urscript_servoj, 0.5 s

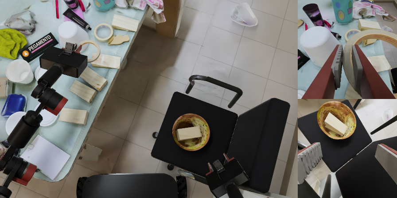R joints 97 -56 -79 -134 37 106 -20, 311 -401 -12, 55 1 -83, 50 -81 32, 70. L joints -147 -97 130 -64 -7 64 -26, 750 166 168, 78 -20 -59, -28 -96 -5, 11. Camera 297 -110 1080, 25 0 -97, -1 -100 0
servoj([1.6970, -0.9846, -1.3822, -2.3397, 0.6480, 1.8439, -0.3427]) # right
rq_move(0) # right
servoj([-2.5637, -1.6856, 2.2661, -1.1202, -0.1214, 1.1213, -0.4472]) # left
rq_move(213) # left

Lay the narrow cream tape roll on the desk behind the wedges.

servoj([-2.4242, -1.6187, 2.2289, -1.2044, -0.0141, 1.0892, -0.5301]) # left
rq_move(255) # left
